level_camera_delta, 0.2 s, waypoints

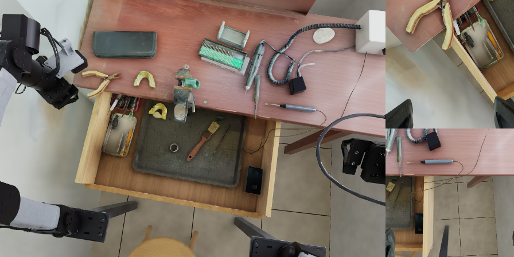R 347 557 74, 6 87 48, 99 1 -14, 98. L -333 714 254, 7 99 12, 71 4 -70, 73. Camera 871, 0 98 20, 100 0 0

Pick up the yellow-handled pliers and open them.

L510546530492526509499
